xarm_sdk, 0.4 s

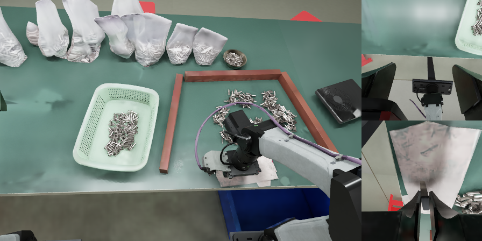R 211 -274 27, -6 -3 -100, 100 5 -6, 12. L 271 356 317, 46 2 -89, 1 -100 -1, 87. Camera 2 3 736, 48 -10 -87, -5 -99 9
right.set_servo_cartesian([211.0, -274.3, 27.2, -176.7, 1.4, 93.0])
right.set_gripper_position(119)
left.set_servo_cartesian([270.9, 356.1, 316.9, -179.1, -27.6, 0.3])
left.set_gripper_position(850)

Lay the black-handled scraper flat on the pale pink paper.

right.set_servo_cartesian([216.7, -267.5, 19.2, -178.8, 0.4, 93.4])
right.set_gripper_position(0)
left.set_servo_cartesian([270.9, 356.1, 317.0, -179.1, -27.7, 0.3])
